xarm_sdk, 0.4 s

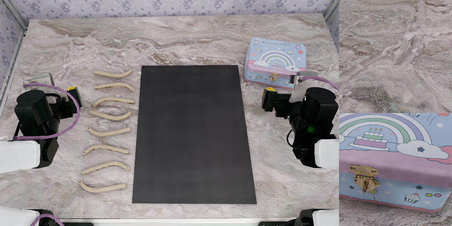R 373 -328 77, 89 -11 -45, -10 -99 5, 93. L 375 351 81, 87 25 -42, 25 -97 -7, 93. Camera 1 -1 704, 44 2 -90, 0 -100 -2
right.set_servo_cartesian([373.0, -328.0, 76.9, 173.5, -63.1, 0.1])
right.set_gripper_position(850)
left.set_servo_cartesian([374.9, 351.5, 81.5, -171.0, -65.0, 6.2])
left.set_gripper_position(850)

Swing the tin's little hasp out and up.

right.set_servo_cartesian([380.4, -319.1, 70.9, 174.8, -66.1, -4.0])
right.set_gripper_position(590)
